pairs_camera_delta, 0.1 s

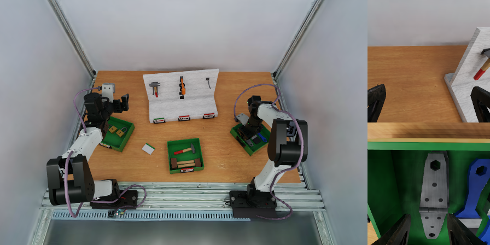R 316 71 1019, -1 53 84, 84 -45 29, 40. L -303 -124 925, 17 -62 76, 99 9 -15, 92. Camera 951, 1 -50 -86

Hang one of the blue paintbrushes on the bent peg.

R: position x=+9 y=-34 z=-35 rotation rx=+2.8 ry=+0.0 rz=-0.1 grip=-1
